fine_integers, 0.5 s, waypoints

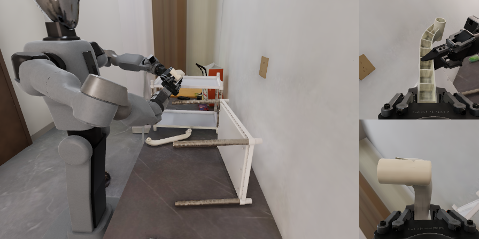R 455 163 426, 38 87 33, 77 -10 -63, 25. L 439 217 400, 62 -78 -13, -69 -46 -56, 29. Camera 514 -856 646, -5 91 -41, 100 6 0
45463,16301,42612,-12842,-2826,-10839,2492,43888,21694,39976,16269,-15127,19304,2918

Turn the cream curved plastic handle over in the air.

45709,16174,42552,-12832,-2828,-10868,0,43807,21613,40010,16243,-15080,19241,5384
